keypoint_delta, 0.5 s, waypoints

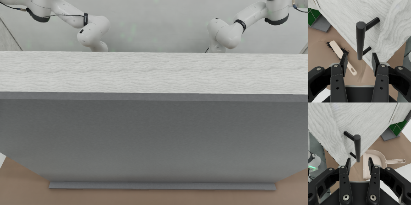R -699 486 694, 72 64 -26, -34 0 -94, 44. L 792 487 692, -72 64 -26, -34 -1 94, 45. Camera 879, 1 80 60, 100 -1 0

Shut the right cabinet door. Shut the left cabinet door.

R529524492502499504499499495 L473524490501500495498500504
